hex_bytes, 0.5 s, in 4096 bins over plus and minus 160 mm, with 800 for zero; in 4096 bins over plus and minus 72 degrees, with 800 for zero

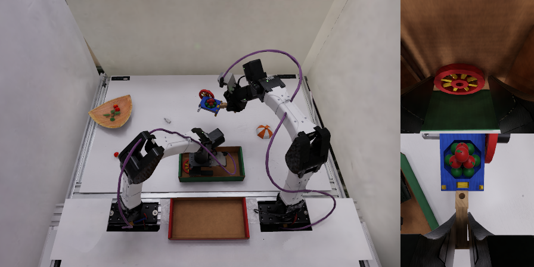R 109 746 571, -65 71 28, 40 1 92, 14. L -44 938 384, 0 100 0, 0 0 -100, 82. Camera 937, -1 86 51, 100 1 0

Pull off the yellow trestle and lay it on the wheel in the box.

8037F9801800800800FFF8327E23A481D82B800166
